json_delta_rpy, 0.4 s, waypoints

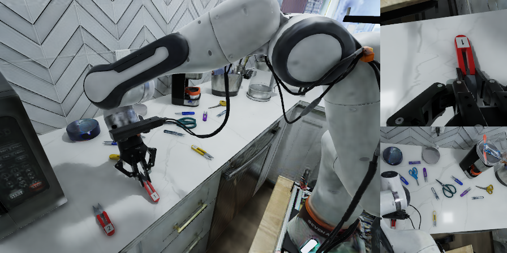R 471 268 30, -57 13 -81, 27 96 -3, 20. Camera 152 512 478, 48 -70 -53, -81 -59 5

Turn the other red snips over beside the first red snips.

{"arm": {"position": {"x": 8.2, "y": -3.9, "z": 0.0}, "rotation": {"roll": -5.2, "pitch": -22.0, "yaw": 7.5}, "grip": 0.00}}
